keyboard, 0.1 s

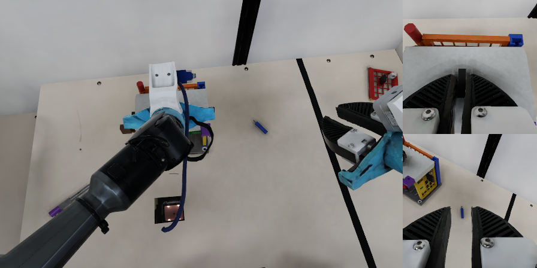R 217 394 207, -40 58 71, 80 -15 58, 22. L -64 525 300, -5 76 64, 100 -1 9, 8. Camera 686, 0 91 42, 100 0 0

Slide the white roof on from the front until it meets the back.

R> x2 L> a1 x8
